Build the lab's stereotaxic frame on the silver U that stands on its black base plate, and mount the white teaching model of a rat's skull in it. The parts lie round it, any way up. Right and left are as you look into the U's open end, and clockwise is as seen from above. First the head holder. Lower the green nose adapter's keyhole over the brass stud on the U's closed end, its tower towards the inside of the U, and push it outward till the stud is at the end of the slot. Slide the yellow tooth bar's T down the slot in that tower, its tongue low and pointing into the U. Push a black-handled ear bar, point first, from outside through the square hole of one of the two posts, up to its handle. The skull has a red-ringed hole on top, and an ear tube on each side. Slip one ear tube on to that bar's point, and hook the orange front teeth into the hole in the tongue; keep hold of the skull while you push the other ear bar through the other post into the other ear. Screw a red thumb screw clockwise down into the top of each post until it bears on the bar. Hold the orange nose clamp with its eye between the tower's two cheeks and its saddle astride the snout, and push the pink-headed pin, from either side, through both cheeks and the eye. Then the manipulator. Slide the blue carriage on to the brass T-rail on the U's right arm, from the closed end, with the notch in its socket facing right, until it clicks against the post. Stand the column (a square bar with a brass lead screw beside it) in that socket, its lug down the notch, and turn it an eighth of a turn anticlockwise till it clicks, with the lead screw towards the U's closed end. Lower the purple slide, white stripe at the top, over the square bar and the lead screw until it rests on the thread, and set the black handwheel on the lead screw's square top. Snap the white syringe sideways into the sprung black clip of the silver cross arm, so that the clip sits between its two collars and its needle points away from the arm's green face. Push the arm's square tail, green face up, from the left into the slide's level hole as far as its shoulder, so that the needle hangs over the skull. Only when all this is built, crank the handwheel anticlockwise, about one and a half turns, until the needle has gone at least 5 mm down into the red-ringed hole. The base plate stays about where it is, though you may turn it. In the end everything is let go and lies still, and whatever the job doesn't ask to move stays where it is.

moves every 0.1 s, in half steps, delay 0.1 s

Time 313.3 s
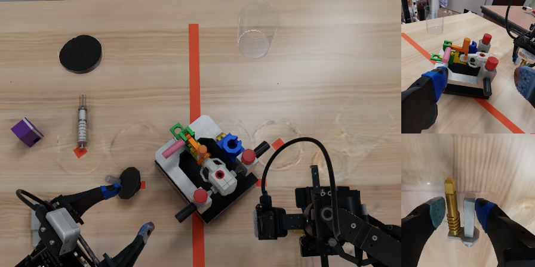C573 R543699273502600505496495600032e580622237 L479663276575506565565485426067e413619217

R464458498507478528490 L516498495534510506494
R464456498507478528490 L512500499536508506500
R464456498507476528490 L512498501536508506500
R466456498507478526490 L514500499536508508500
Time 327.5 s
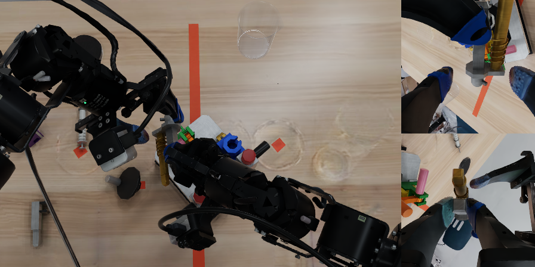C573 R485660293433557548442420515012e571626245 L486659300562576482422558478059e434611259

R504498502496512510490 L470470497492490494500
R508500506489524518490 L467476486485480485500
R514504507487528519490 L467488480481476483511
R514502507489528520490 L471496477481476483511
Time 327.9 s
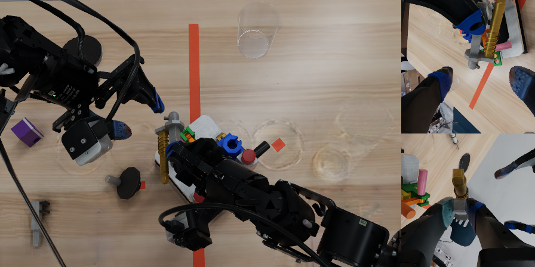C573 R486660294434554552451417524012e571628243 L481653300569571484429562468061e429609256

R512500507489530522490 L477496477481476481506
R510500506487530521490 L475498479481476483500
R510500506487528521490 L477504477481476483500e469498467
R512500507487528521490 L479506477483476483500e469496467
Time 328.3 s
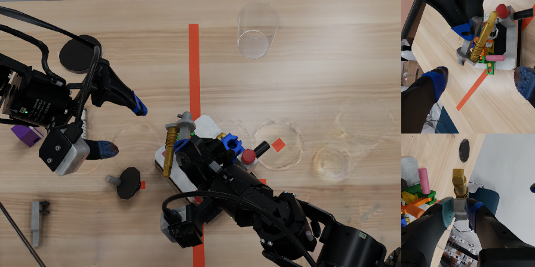C573 R489660296438550561470413540012e571631237 L478650295581557487446566448069e423612250

R512502507487530521490 L479512475481478487500
R512502505489530522490 L483512475481478483500
R512502505489528522490 L487514475481476483500
R514502505487528521490 L487516475481476485500
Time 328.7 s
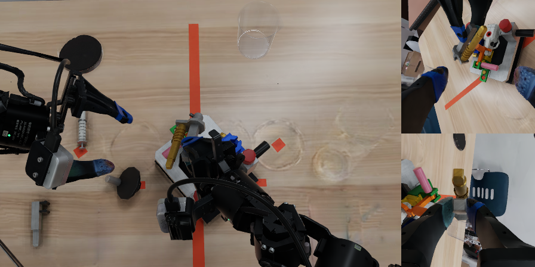C573 R492660298445546569492414551012e569635232 L475651291589545495464564432069e418612243

R514500507487528521490 L489518473481478483500e481500467
R512500507487528521490 L491522474481478483500e483498469
R512502507487528519490 L491530472479478487500
R512502505487530519490 L495530472479478485500
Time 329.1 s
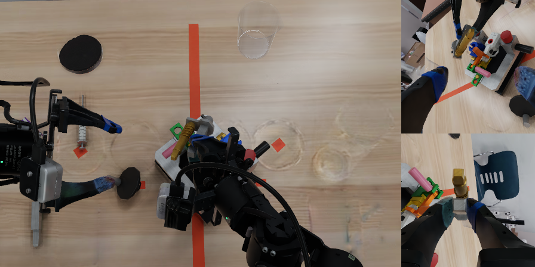C573 R495660300453545576516420558012e566638228 L474653287595532505485558420069e415613236

R512502505489530522490 L497532472481478483500
R512502505489528522490 L499532474481476483500
R514504507487528521490 L501536472481476485500
R514504507487528521490 L503536472481478483500
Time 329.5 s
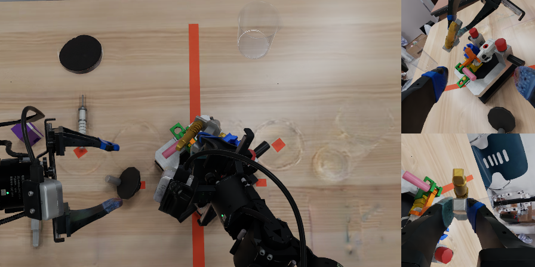C573 R498660301463545581539429558012e561640225 L474658283596520517506547412069e414616230

R514504505487528519490 L505540470481478483500
R514506505487528519490 L509546472481476485500
R514504505487528521490 L507534480486486491500
R514506505487530521490e463512480 L502516490494496498500
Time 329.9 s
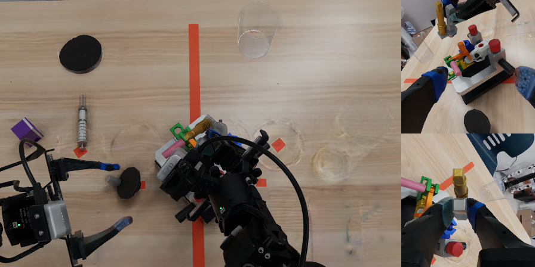C573 R501660303473548584560441553012e556643222 L476664278595512530524535409069e414619225

R514506507487530519490e461510480 L496504500
R514506505487528519490 L498504500
R516506505487528519490 L498504500
R514506505487528519490 L498504500
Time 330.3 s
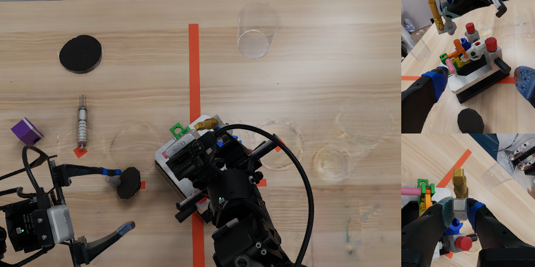C573 R505661304483552584578455543012e549645219 L476665277594512531525533409069e415620225

R514506505487528521490
R514506505487528521490
R514506505487528519490 L498502498
R512504505487528519490e489500518 L498502498500500502500
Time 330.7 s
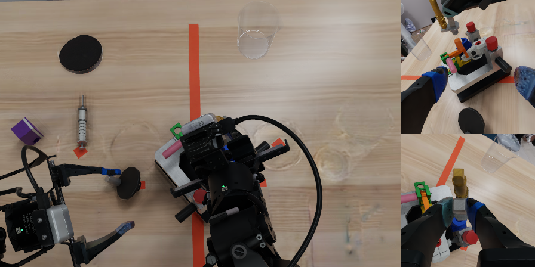C573 R508662305492557582591471529012e543645219 L476666278594512531525533409069e415620225

R514504505487528519490e497500524
R516500511491526518490 L500502498
R516504507489526518490
R514504507487528519490
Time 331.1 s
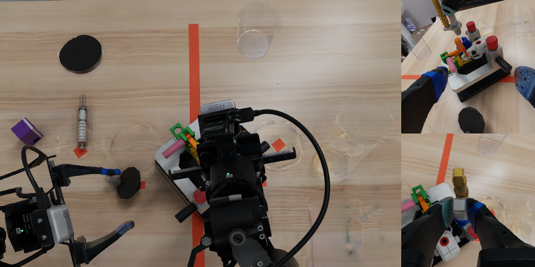C573 R511663305500564577599487511012e540645222 L476666278594513531525534409069e415620225

R512502509489528520490e485498517
R512504509491526520490e489498518 L500502500
R508508506496514510490
R504514502498506504490
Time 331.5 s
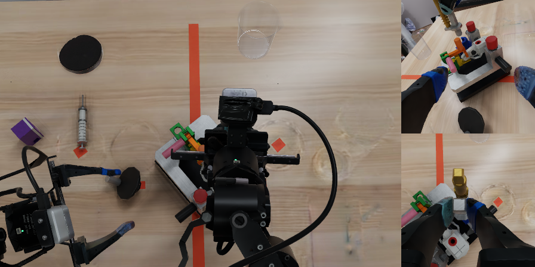C573 R514664306504570571600501493012e537645224 L476666278594513531525533409069e415620225

R500516502
R502516500498502500490
R502516498
R500508500
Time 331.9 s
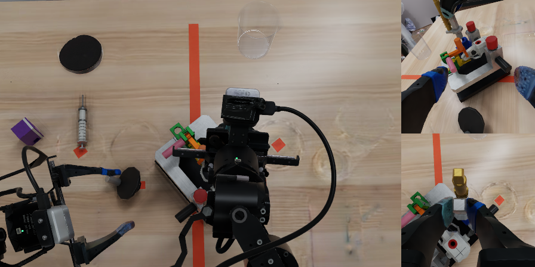C573 R514667307505571571600502491012e536645224 L476666278594513531525534409069e415620225

R500504500
hold
hold
R502508500502502498490
R502512500504504496490
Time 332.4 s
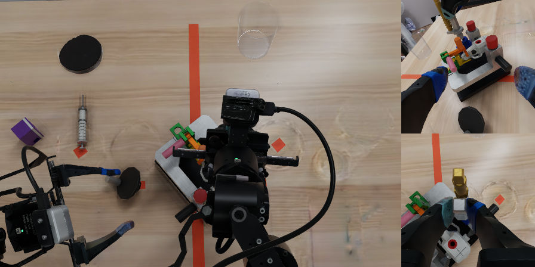C573 R514667307506571571600502490012e536645224 L475666278594513531525534409069e415620225

R500512498500504498490
R500510496
R500508498
R502508498
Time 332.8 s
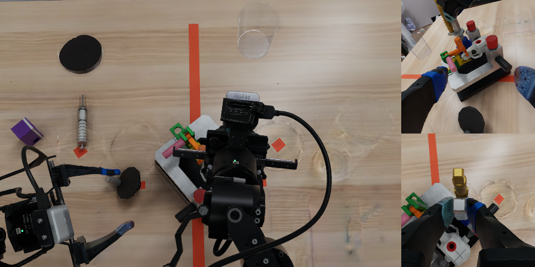C573 R515669307508570571599501488012e536645223 L475666278594513531526534409069e415620225

R502508498
R502508498
R502510498
R502510498
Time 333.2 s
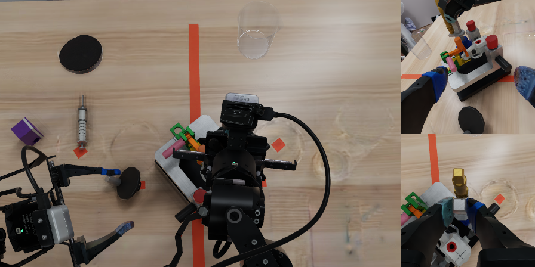C573 R515670306508570571599501488012e536645223 L475666278594513531526534409069e415620225

R502508498
R504504498
R502504498
R502504498
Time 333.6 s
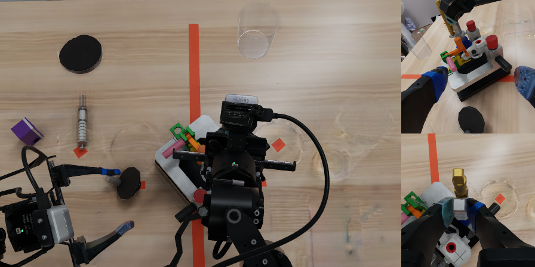C573 R515671306508570571599501488012e536645222 L475666278594513531526534409069e415620225

R502502498
R502502498
R502504498
hold
R502508498496500500490
R502514496
R502516498
R502518496496498498490
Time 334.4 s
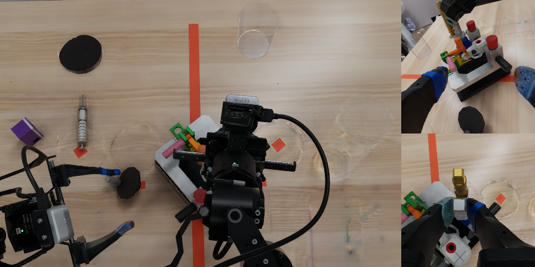C573 R515671306507570571599502488012e536645222 L475666278594513531526534409069e415620225

R502512496
R502510496
R502512494
R502516494
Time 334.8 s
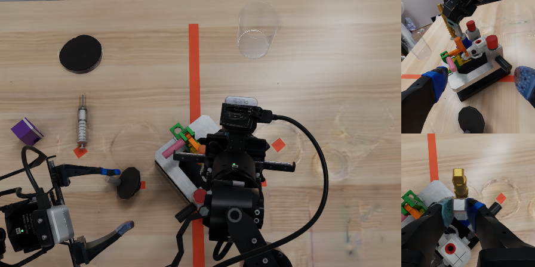C573 R515673306507570571599501489012e536645222 L475666278594513531526534409069e415620225

R502520494496500500490
R502516494
R502512494
R502510494
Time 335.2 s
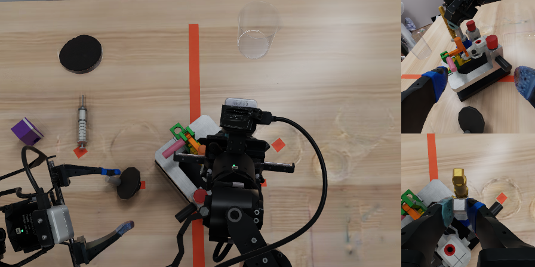C573 R515674306507570571599501489012e536645222 L475666278594513531526534409069e415620225

R502510494
R502510494
R502510494
R502510494
R502510496
R502510496
R500500502500486500490
R498492506504470500490
R498492506504464500490
R498494504504464500490
R496494504504464500490
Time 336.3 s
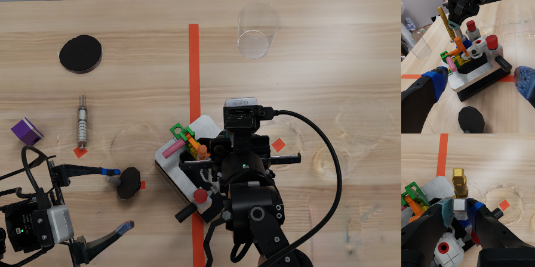C573 R514674307493570571600502508012e542645222 L475666278594513531526534409069e415620225

R494494502504462498490e550492512
R496494502502464498490e549490514
R502494504502464498490
R502494506504464498490
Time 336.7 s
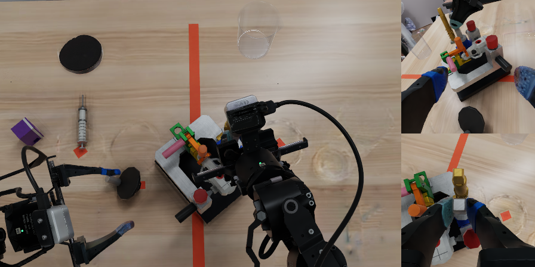C573 R513674307474569567594502534012e551644223 L475666278594513531526534409069e415620225

R500494504504464498490
R502494506504478498490
R500494506502490498490
R500494506502488498490
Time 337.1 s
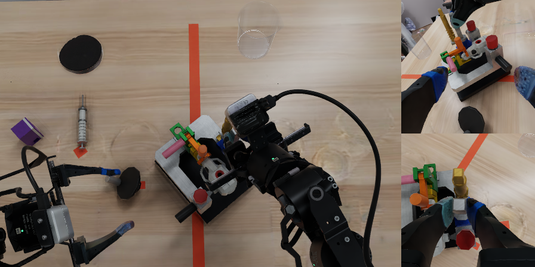C573 R512674307461569561586502552012e557642225 L475666278594513531526534409069e415620225

R500496504502484498490
R500494504504486500490
R500494504504488500490
R500496504502490498490
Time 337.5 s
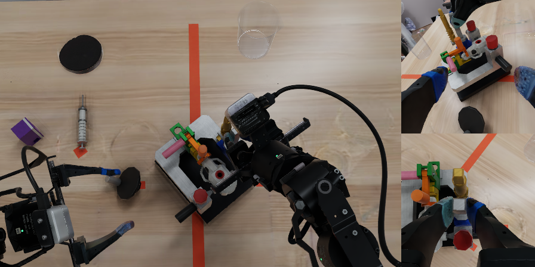C573 R511674307456569557581502559012e559641227 L475666278594513531526534409069e415620225

R500496506502492498490
R502494506
R502494506
R502494506
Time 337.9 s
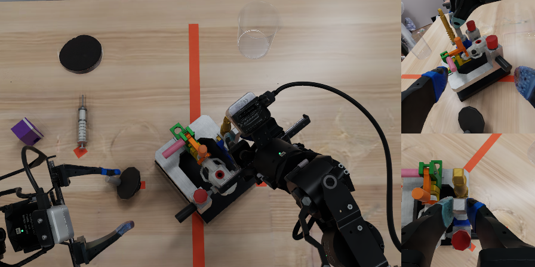C573 R511674307454569555578503562012e560641228 L475666278594513531526534409069e415620225

R502494506
R502496504
R500496504
R500496504
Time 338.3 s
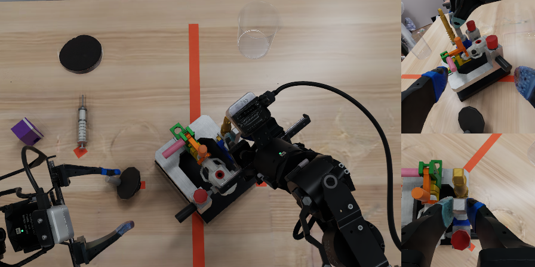C573 R511674307454569555578502563012e560641228 L475666278594513531526534409069e415620225

R500496504
R500496504
hold
hold
hold
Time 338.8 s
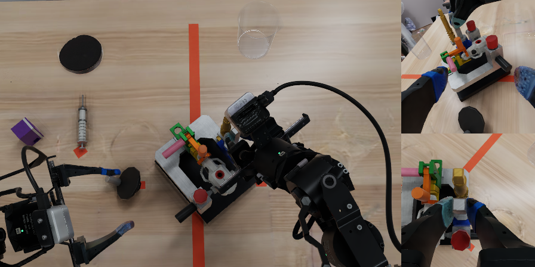C573 R511674307454570555578502563012e560641228 L475666278594513531526534409069e415620225

R498500500500500500518
R496502498500498500518
R496502498500498502514
R496502498
R507490486498500502500
